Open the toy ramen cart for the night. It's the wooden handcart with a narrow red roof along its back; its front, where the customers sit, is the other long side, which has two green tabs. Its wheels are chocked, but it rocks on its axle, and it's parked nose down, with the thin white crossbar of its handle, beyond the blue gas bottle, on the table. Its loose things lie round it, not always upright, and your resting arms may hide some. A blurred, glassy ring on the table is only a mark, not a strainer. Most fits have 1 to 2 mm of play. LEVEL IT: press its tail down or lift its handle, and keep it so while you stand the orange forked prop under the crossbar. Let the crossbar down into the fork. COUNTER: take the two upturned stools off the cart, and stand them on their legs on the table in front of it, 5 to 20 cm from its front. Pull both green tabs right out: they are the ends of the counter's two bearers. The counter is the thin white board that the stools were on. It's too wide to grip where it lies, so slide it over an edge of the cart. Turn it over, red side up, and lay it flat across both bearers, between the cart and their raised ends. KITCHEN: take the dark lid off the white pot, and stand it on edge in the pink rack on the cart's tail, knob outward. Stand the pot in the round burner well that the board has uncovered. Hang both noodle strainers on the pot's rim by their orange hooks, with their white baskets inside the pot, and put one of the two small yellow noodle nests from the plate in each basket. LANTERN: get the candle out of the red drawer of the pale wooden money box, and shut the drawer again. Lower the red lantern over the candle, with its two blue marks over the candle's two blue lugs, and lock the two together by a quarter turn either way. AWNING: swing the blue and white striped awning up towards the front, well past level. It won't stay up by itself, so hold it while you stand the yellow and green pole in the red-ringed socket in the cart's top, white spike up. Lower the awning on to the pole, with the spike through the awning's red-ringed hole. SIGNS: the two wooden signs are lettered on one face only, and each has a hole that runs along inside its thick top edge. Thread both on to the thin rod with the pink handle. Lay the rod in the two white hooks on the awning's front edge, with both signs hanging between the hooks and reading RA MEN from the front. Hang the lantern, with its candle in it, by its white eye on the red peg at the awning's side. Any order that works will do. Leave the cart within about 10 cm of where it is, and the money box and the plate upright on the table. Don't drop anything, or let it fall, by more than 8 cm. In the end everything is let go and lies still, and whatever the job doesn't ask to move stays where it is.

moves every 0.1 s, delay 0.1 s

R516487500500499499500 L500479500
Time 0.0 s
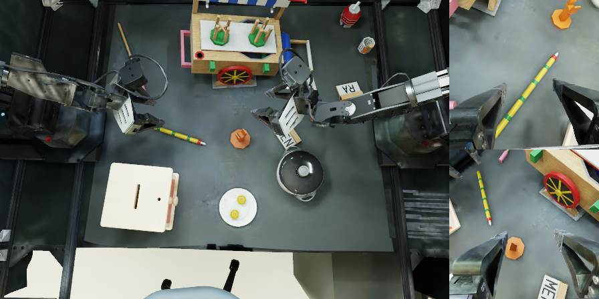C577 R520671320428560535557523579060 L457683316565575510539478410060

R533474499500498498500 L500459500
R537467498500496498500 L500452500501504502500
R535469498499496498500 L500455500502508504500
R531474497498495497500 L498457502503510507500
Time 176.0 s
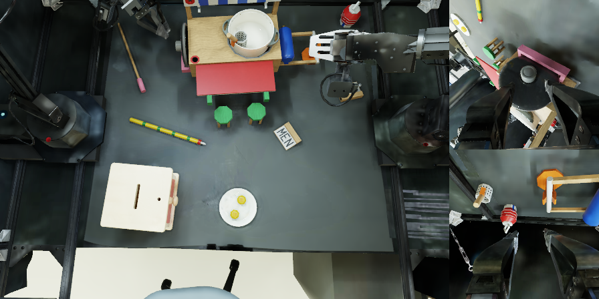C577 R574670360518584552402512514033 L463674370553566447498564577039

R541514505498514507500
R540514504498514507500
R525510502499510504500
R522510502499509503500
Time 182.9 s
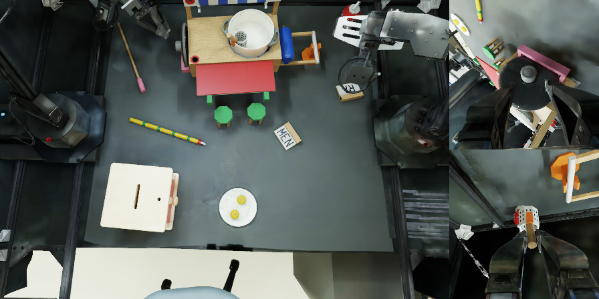C577 R578666364508587548401499516011 L463674370553566447498564577039

R444464488501484501491
R444464487501484501491
R443465487501484501491
R448470488501485501491
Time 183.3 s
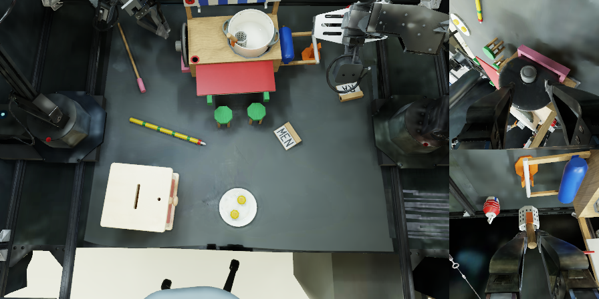C577 R559654360498587549400500497011 L463674370553566447498564577039

R453475488501487501491
R457479489501488502491
R456483489501488502491
R456486489500488501491
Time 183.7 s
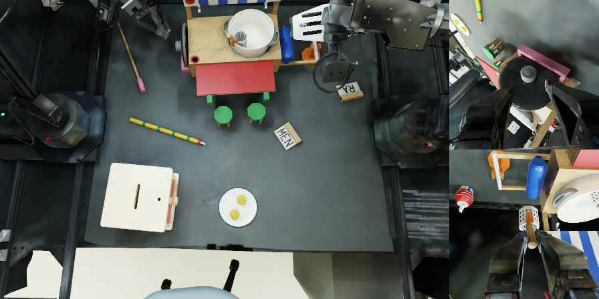C577 R545648357490587549402500481011 L463674370553566447498564577039

R455487488501487501491
R470490492501492502491
R473494492500492502491
R472496493500492502491
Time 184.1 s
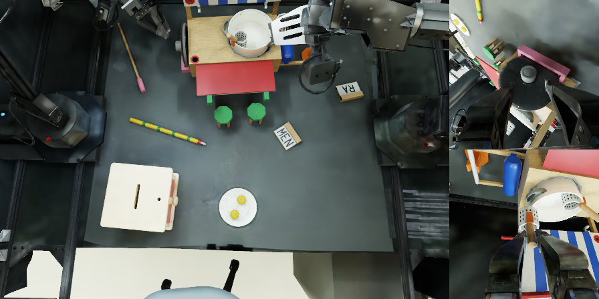C577 R535647355486587548404501470011 L463674370553566447498564577039

R471497492501492502491
R474496491501493503491
R478496492501494502491
R482495494501495502491
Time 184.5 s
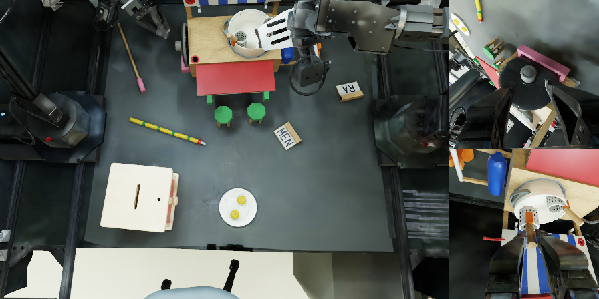C577 R527648354482587547407501463011 L463674370553566447498564577039

R484495495501496502491
R489497495500497502491
R491499496500498503491
R493501496500498503491
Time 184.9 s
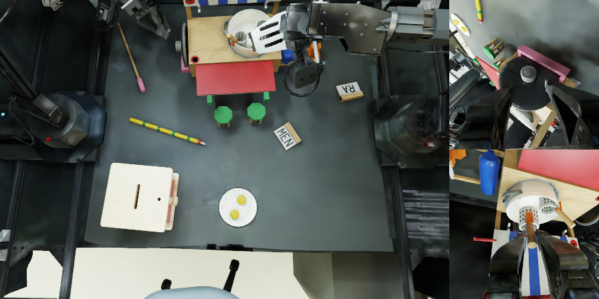C577 R524649353481587546408500461011 L463674370553566447498564577039

R495503497
R498503497
R498501498
R498498498
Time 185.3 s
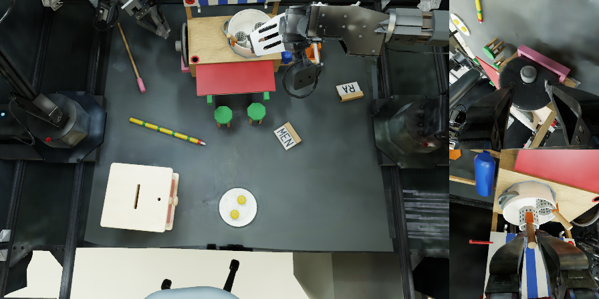C577 R524650353479586546409499460011 L463674370553566447498564577039

R498498497
R498498498
R498497498
R498497498
R498497498
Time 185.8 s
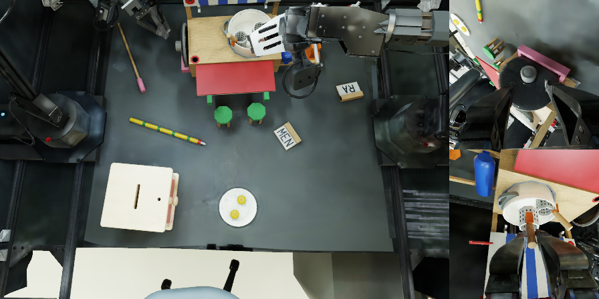C577 R524650353479586546408499460011 L463674370553566447498564577039

R498497499
R499498499
R499498500
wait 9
R500503499
R499507499
R500512499
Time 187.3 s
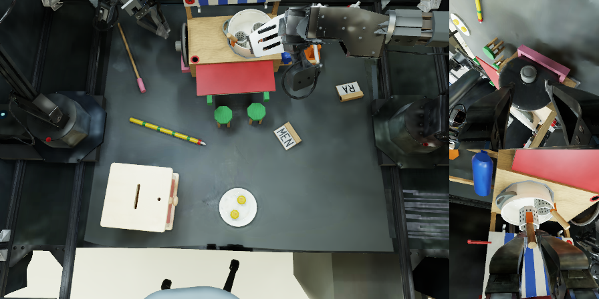C577 R523650352478586546409498460011 L463674370553566447498564577039

R501518499
R502522499
R502523499
R502520499
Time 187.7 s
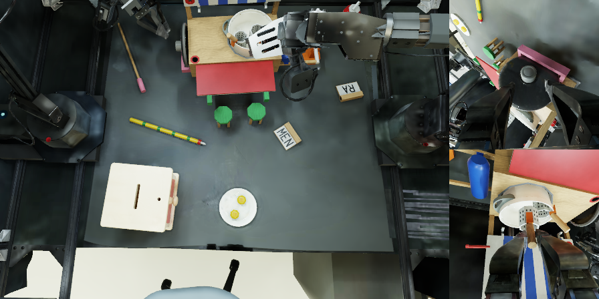C577 R522653353476585546408497460011 L463674370553566447498564577039

R502518499
R502518499
R503518499500499497491
R503518499
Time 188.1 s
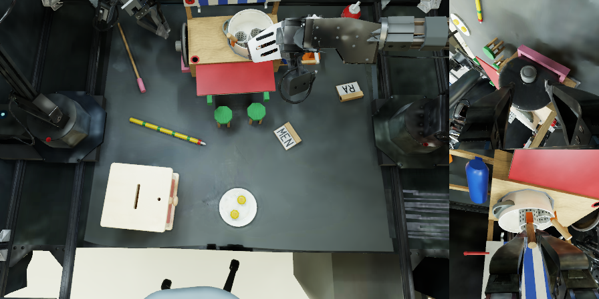C577 R522656353476585546409497460011 L463674370553566447498564577039

R503518499
R502516499
R503513498
R503510499
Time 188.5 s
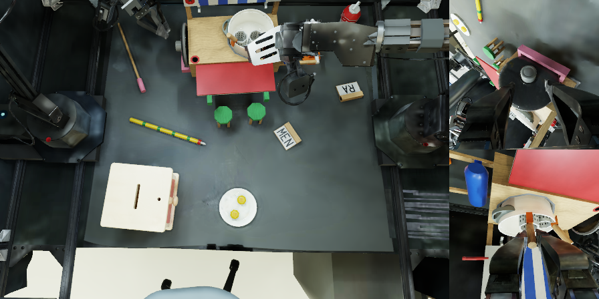C577 R522658353476585546409497459011 L463674370553566447498564577039

R503510498
R503510498
R503510498
R502507500
